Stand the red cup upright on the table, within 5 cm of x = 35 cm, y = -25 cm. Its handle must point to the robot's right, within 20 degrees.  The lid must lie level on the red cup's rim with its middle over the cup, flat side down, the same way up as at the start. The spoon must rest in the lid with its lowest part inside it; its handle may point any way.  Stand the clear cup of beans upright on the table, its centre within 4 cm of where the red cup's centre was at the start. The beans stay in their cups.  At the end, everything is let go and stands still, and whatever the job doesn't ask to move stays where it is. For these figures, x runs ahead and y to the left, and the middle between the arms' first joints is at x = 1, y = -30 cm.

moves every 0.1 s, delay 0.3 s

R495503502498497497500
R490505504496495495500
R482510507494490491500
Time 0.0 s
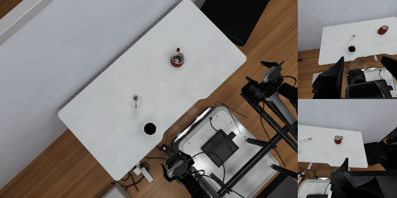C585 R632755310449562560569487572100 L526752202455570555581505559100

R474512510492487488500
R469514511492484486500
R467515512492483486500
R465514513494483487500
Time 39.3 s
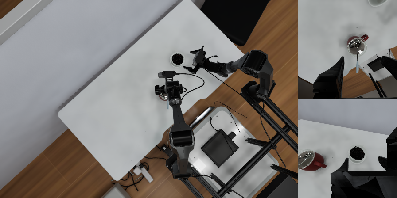C585 R558809338429562535544500590099 L527796288499600500600501506099

done
